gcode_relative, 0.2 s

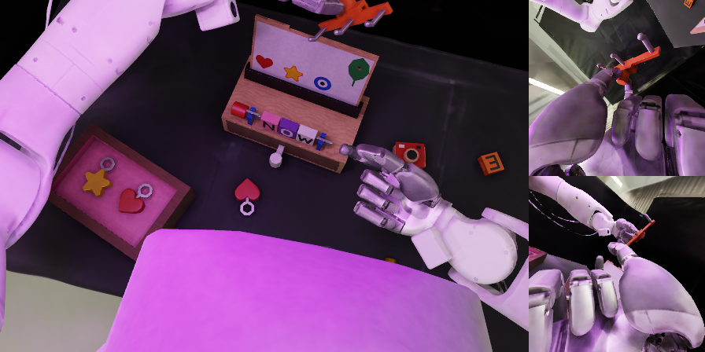R 399 -51 211, 16 81 57, -16 -55 82, 23, tips -47 -79 197, -44 -109 196, -26 -77 97, -6 -78 92, 12 -86 82. L 535 4 336, -40 -87 -29, 91 -40 -6, 15, tips -43 84 192, -42 110 193, -27 81 94, -5 83 90, 13 89 80. Camera 174 24 794, 27 6 -96, 21 -98 0

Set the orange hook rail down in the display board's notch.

T1 G91 G1 X0.0 Y0.0 Z0.0 A0.0 B0.0 C0.0 S24.5
T2 G91 G1 X8.8 Y6.4 Z4.6 A3.5 B-2.4 C0.4 S0.0
